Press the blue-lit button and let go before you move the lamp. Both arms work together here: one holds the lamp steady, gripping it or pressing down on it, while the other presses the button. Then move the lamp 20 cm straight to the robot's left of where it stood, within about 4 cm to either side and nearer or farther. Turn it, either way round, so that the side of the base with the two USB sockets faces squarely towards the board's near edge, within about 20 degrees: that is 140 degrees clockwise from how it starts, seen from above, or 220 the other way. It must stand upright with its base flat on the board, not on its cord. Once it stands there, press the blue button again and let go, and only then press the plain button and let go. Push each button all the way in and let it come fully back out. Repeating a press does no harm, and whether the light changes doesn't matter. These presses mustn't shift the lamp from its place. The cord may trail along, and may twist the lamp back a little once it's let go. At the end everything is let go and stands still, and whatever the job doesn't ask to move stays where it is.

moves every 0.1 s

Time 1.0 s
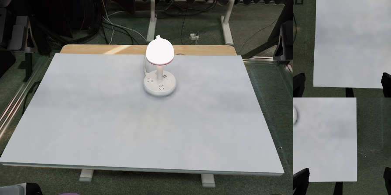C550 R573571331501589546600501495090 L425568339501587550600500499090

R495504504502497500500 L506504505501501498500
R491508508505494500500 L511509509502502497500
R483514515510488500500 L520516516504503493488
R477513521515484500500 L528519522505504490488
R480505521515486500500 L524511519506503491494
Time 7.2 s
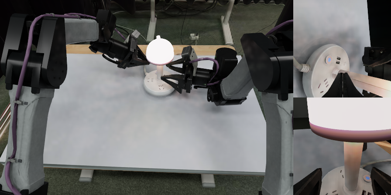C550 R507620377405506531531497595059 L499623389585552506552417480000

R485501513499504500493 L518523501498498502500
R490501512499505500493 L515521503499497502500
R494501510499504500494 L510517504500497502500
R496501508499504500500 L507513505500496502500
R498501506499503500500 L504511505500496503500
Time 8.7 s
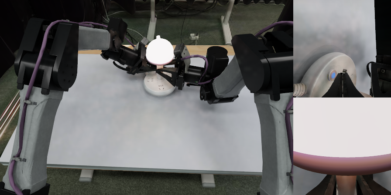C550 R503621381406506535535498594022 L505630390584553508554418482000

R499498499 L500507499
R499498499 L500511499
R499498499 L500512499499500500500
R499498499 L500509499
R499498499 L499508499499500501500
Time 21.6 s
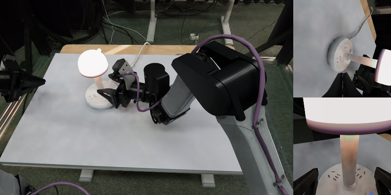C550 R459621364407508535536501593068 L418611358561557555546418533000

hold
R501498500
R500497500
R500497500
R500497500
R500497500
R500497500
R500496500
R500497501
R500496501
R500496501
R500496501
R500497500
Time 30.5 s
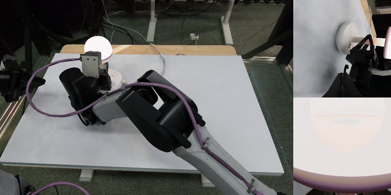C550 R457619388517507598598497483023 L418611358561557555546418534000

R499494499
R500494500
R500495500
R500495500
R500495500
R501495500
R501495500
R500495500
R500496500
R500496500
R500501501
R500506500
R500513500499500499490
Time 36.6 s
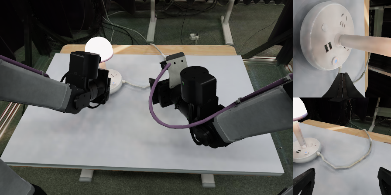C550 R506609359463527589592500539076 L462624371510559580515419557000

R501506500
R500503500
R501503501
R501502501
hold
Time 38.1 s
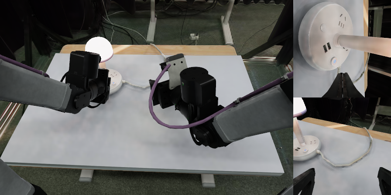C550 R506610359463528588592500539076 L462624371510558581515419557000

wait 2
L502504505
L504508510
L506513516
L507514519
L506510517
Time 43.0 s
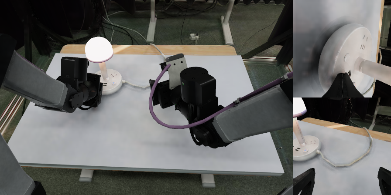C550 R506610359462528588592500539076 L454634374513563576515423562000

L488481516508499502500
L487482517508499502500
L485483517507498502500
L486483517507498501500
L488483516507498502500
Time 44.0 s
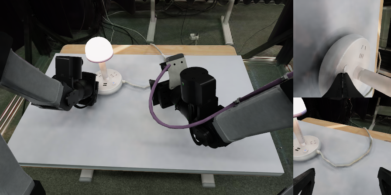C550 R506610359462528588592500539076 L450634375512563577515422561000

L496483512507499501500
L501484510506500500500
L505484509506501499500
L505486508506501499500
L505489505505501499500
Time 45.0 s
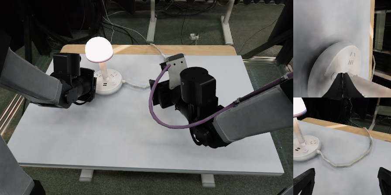C550 R506610359462528588592500539076 L448631378510559580515420558000

L502497500
L501498500
hold
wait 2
L501505500
L502509501
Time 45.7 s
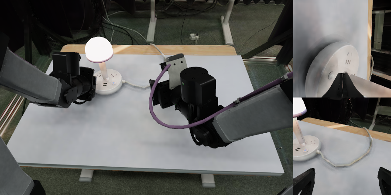C550 R506610359462528588592500539076 L448630379510559580515419557000

L501512501
L501517500
L500521497497500500500
L500521494496500500500
L499521492495500500500
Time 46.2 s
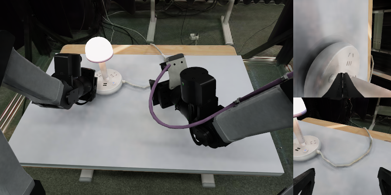C550 R506610359462528588592500539076 L449631380510558581515419556000

L499522490494500500500
L499524488493500501500
L498525487492500501500
L498525487492500501500
L498525487492500501500
L498524488492500501500
L498523488493500501500
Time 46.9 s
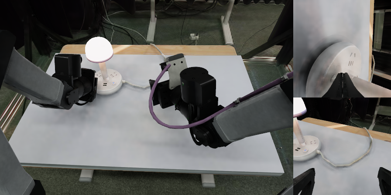C550 R506610359462528588592500539076 L449633379510559580515419557000

L498523488493500501500
L498520489494500501500
L499515491495500501500
L499515491495500501500
L499514491494500501500
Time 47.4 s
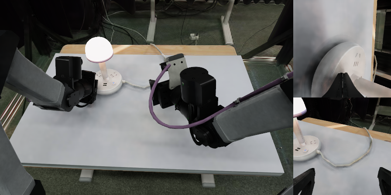C550 R506610359462528588592500539076 L449634379510559580515419557000

L499514491494500501500
L499514491494500501500
L499514491494500501500
L499507494496500500500
L499500496498500500500
L499488498502500500514
L499475500505500499506
L498465487505500499509
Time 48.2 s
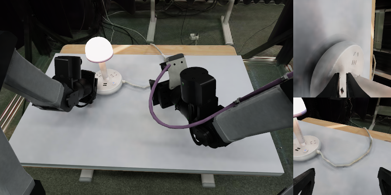C550 R506610359462528588592500539076 L449633377510559580515420557007

L496457476505500499500
L496450472506500499521
L496451476507500499516
L497461479505500500508
L497472481
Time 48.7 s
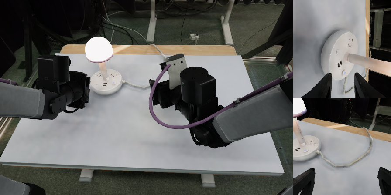C550 R506610359462528588592500539076 L447623364511559580515420558026

L498477486502500500500
L498477490503500500509
L498476494504500500509
L498476495505500499505
L499476497506500499500
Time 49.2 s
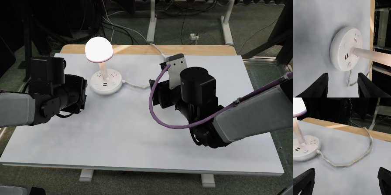C550 R506610359462528588592500539076 L447621358511563577516422561034

L499476498507499499500
L498476499507499500500
L498475499507499499500
L499475502507499499500
L500477504507500499500
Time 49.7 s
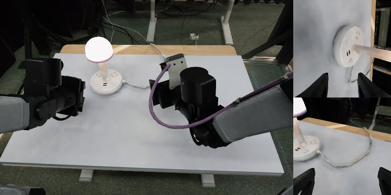C550 R506610359462528588592500539076 L446620355511564576516423562034

L500479506508500499500
L500478507508500499500
L500478508509499499500
L500476509509499499500
L500479509508499499500
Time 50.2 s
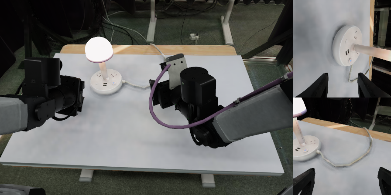C550 R506610359462528588592500539076 L446618355511563577516422561034

L500484508507500499500
L500488507505500499500
L500491505503500500500
L500494504
L500495503
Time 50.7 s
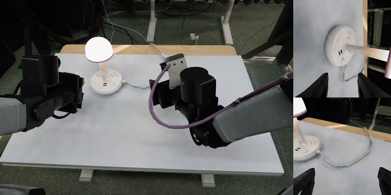C550 R506610359462528588592500539076 L447615356511559580515420558034

L500496503
L500498502
hold
hold
hold
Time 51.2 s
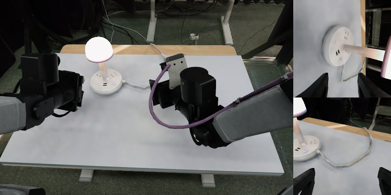C550 R506610359462528588592500539076 L447614357511558580515419557034

hold
hold
hold
hold
hold
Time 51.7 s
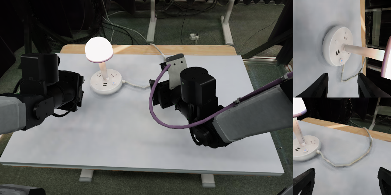C550 R506610359462528588592500539076 L447614357511558580515419557034

hold
hold
hold
hold
hold
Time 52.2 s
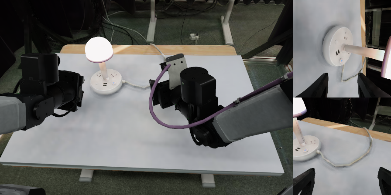C550 R506610359462528588592500539076 L447614357511559580515419557034

done
